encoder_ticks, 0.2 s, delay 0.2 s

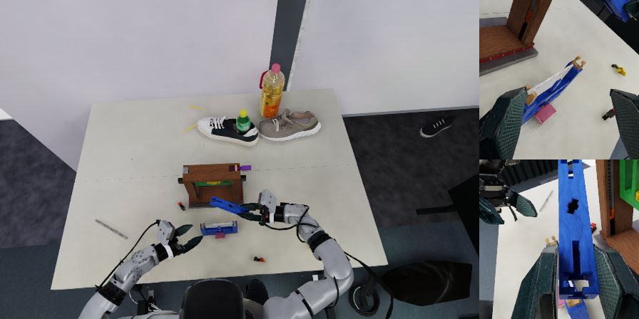R joints -69 -78 77 2 92 -1 51, 305 -64 188, 20 96 -20, 94 -24 -23, 22. L joints -1 79 -7 -32 -93 20 -17, 254 87 152, 52 -80 -28, -67 -59 45, 60. Camera 36 -40 1035, 47 -3 -88, -5 -100 1
1262,1166,2929,2075,3099,2041,2625,22,2033,2952,1963,1688,984,2281,1853,60

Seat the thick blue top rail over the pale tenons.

1198,1313,2966,2224,2943,2065,2679,0,2031,2956,1968,1699,977,2285,1848,60
